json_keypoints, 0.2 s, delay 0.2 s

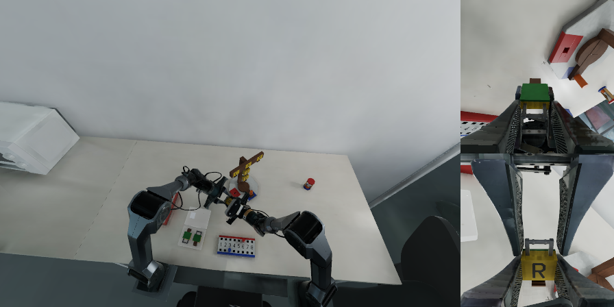R 331 42 68, 61 67 -43, 79 -47 39, 33. L 331 62 93, 2 -61 -79, 79 -47 39, 37. Camera -56 18 917, 63 4 -78, 10 -100 2
{"right": {"points": [257.6, -38.5, 119.2, 309.4, 54.3, 57.4, 351.8, 29.2, 78.3]}, "left": {"points": [328.3, 134.8, 187.9, 353.8, 48.2, 103.9, 308.8, 74.9, 81.9]}}

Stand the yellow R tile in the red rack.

{"right": {"points": [257.9, -38.7, 119.1, 312.7, 52.3, 58.6, 349.3, 30.5, 76.8]}, "left": {"points": [328.0, 134.9, 187.2, 345.4, 52.8, 99.6, 316.3, 70.1, 85.2]}}
